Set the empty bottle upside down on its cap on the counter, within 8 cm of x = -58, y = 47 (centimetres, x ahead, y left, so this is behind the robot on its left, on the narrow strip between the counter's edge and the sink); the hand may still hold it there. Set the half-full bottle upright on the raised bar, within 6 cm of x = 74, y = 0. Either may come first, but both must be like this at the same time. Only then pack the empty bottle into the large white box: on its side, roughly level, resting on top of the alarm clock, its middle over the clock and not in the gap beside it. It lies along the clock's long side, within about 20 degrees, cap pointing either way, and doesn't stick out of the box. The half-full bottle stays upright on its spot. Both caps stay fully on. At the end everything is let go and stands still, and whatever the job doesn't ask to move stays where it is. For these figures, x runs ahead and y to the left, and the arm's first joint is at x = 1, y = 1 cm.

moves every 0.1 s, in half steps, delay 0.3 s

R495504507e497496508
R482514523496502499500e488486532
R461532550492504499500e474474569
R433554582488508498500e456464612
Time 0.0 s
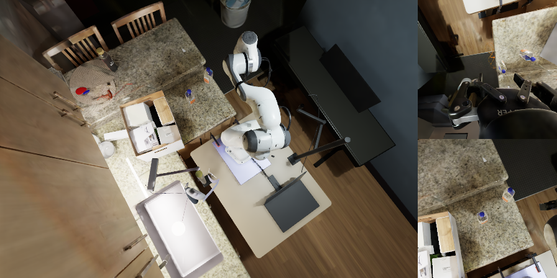C577 R541799435494597523406503465088e563738303

R408580612486510498500e434458657
R386610632482512497500e414464692
R374638641478514496500e398478716
R367662637478516496500e388500724
R368676627479516494500e387522720
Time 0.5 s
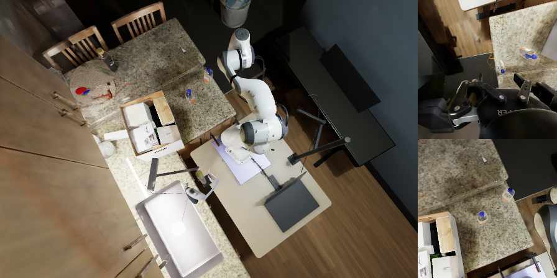C577 R532807443495598518406501467088e559735314

R375680610481514495500e392542701
R393668589482514497500e405554674
R415640571486512498500e422556637
R442594553492510499500e443544594
R469544539498506500500e466528553
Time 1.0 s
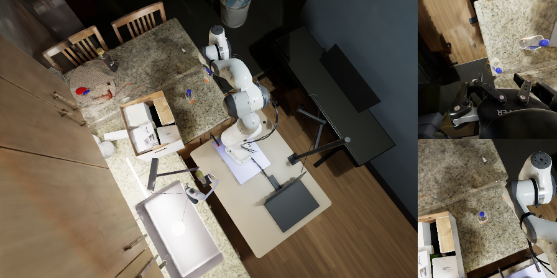C577 R506842462499600503403500474088e541735349

R487508530
R496488522
R497484516
R496488510
R497492506
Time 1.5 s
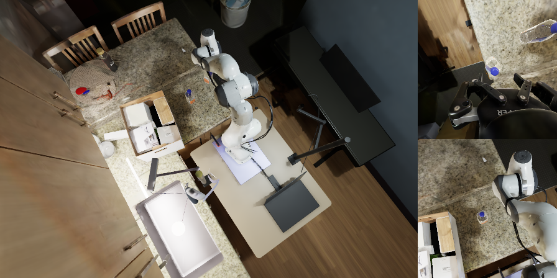C577 R499855468501600499403501477088e532741364

R497494504
R498496502
hold
hold
hold
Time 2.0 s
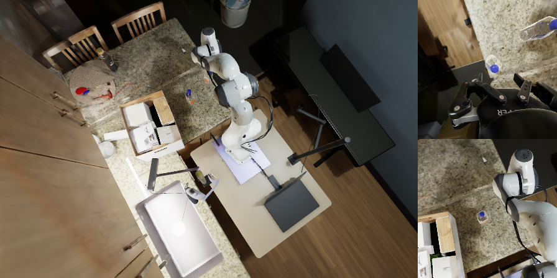C577 R499854469500600500403500478088e532741364

hold
R502528500
R502548500
R502560502498502500500
R501566504
R501560504
R501550504
R502538502
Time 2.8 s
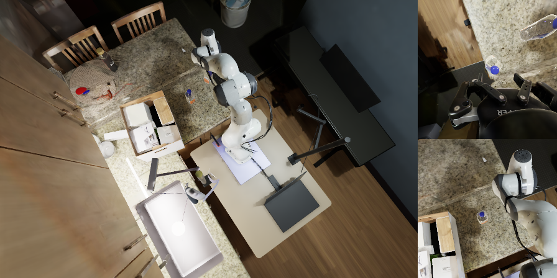C577 R499859469501600498402500479088e531743366

R502530500
R502526498
R502526498
R502526498
R502526498
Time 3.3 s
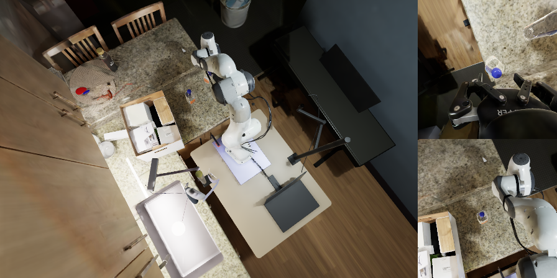C577 R499866470501600498402501480088e529745369

R500526498
R501520496
R501516496
R501510496504498501460
R501508496504498503460
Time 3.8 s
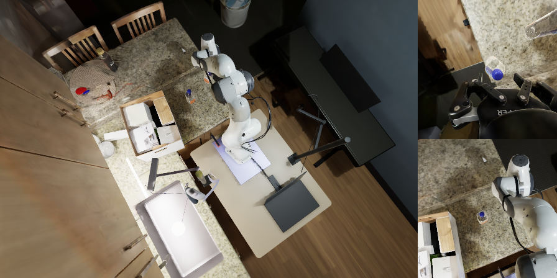C577 R499869470501600498402501480088e529746370

R501508496504498503460
R501508496502498500460
R501506494502496500460
R501502496502496500460
R498500498502496500460
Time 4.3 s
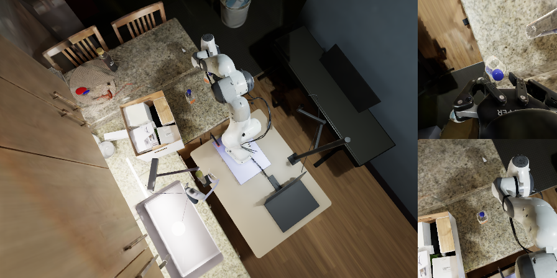C577 R499870470501600499402501480056e528746371

R498498498500498500464
R500496498500498500469
R500496498500498500469
R500496498500498500469
R500496498
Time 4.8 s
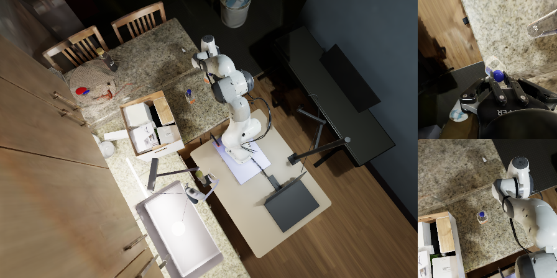C577 R499871470501600500402501479031e528746371

R502496498
R504496499
R504496501
R504496501
R504498503
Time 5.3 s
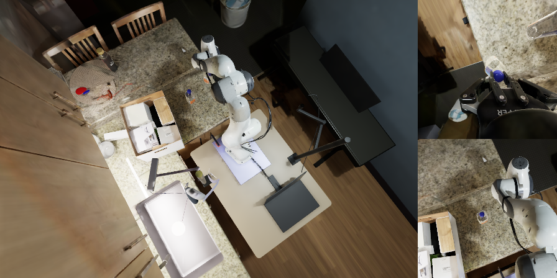C577 R499871469500600500402500478031e528746370

R504496503
R502498502
hold
hold
hold
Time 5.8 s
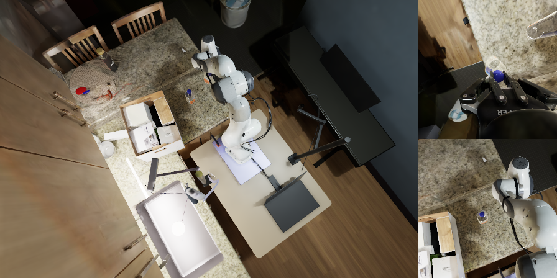C577 R499871469501600500402500478031e529746370

hold
R496486501
R492474501
R486446502
R480424501
R462398497498508500490
R443380498496516499490
R423378499496520499490
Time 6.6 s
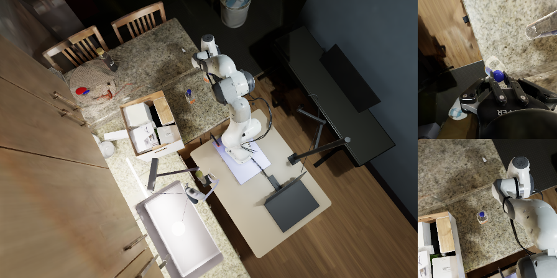C577 R498866470500600501403500477031e530744368

R411382501496522497490
R397398507496524497490
R390410513497524495490
R392434524497522495490
R397454535497522495490
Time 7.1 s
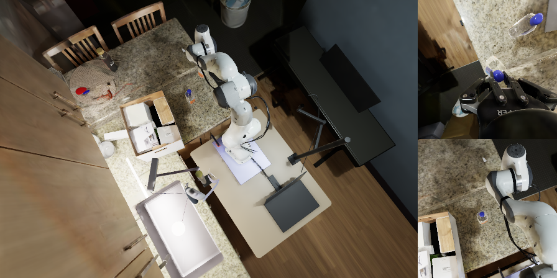C577 R486843469499600501401499486031e530742363

R405474543497520495490
R407494555495518495490
R408506561495518495490
R410512564495518495490
R426516552496514497490
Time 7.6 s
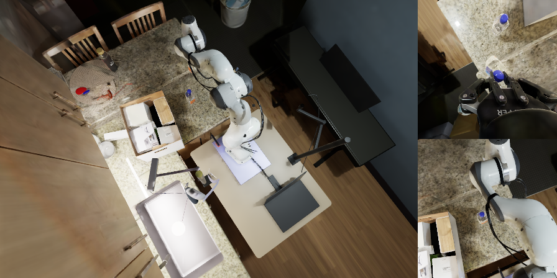C577 R468831471499600502400499496031e525745365

R437522548496510497490
R446524541494508499490
R451522538494508499490
R454522533494506499490
R456522529496506499490
